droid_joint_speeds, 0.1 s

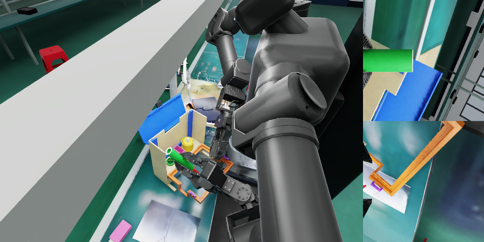R joints -86 -41 146 -144 73 19 25, 115 63 157, 0 75 -67, -47 59 66, 43. L joints 51 74 -41 -133 28 -49 39, 211 179 228, 91 -33 -24, -20 -88 42, 27. Camera 47 545 788, 29 -67 -69, -92 -40 0

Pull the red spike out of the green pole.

[0.15, 0.10, 0.05, 0.17, 0.84, 0.15, 0.05, 0.62, 0.00, 0.00, 0.00, 0.00, 0.00, 0.00, 0.00, 0.87]
